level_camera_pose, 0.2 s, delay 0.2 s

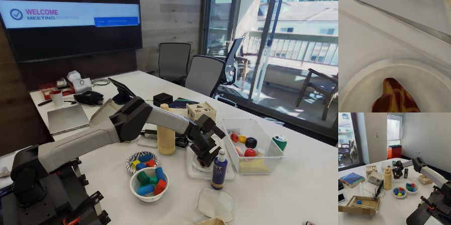R 157 605 671, 49 81 32, 44 8 -89, 74. Camera 633, 0 46 89, 100 1 0
R539651418549581532544508411074

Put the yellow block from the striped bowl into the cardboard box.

R538634418551580533544508411074
